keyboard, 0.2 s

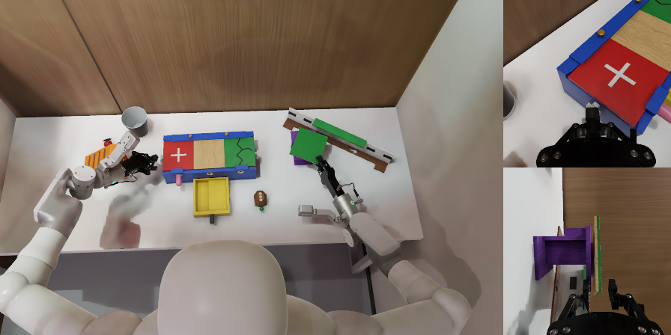R 233 1138 561, -41 0 91, 0 -100 0, 24. L -301 1141 575, 60 55 58, 70 0 -71, 0. Camera 1228, 1 90 43, 100 -1 0

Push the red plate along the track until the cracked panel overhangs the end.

R> d2 r1 s14 q1 L> d5 f2 w1
